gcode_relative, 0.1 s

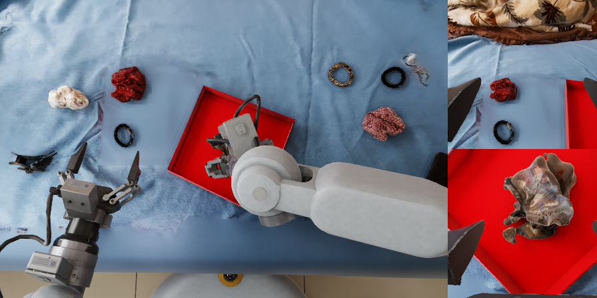R 429 -13 92, 29 13 -95, 38 -92 -1, 98. L 415 214 224, 95 -15 -27, -16 -99 -1, 98. Camera 293 -7 856, 19 2 -98, 1 -100 -2

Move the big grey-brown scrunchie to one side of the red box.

T1 G91 G1 X4.4 Y1.4 Z-10.3
